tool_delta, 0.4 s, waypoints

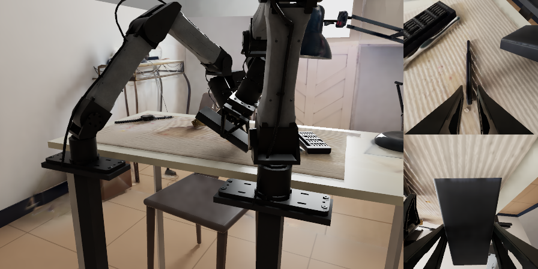R 68 207 796, -43 88 19, -31 6 -95, 71. L 123 254 914, 42 77 -49, -76 0 -65, 26. Camera 279, 0 27 96, 100 0 0

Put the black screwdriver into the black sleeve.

R500500500500500500459 L494498509501500499499
